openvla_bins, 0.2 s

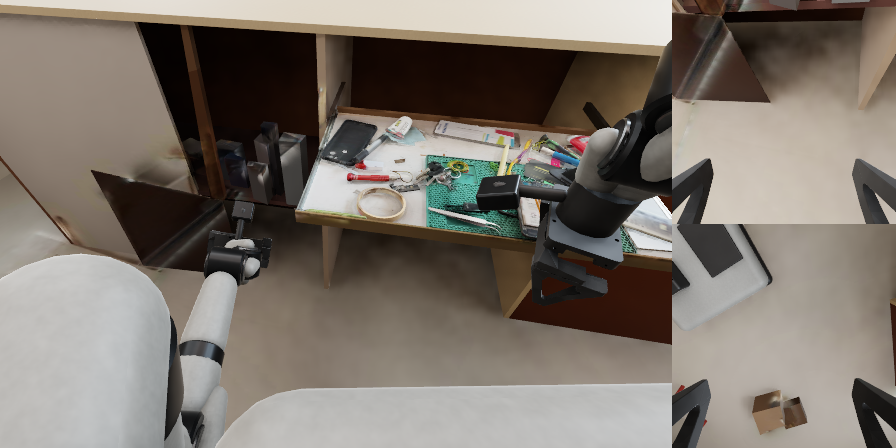R 262 57 416, -2 70 71, 47 -62 63, 89. L -226 53 809, -14 -8 99, 98 15 15, 89. Base. Camera 419, 1 -70 -71

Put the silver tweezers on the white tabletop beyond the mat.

128 128 128 128 128 128 253 128 128 128 128 128 128 252 136 129 129
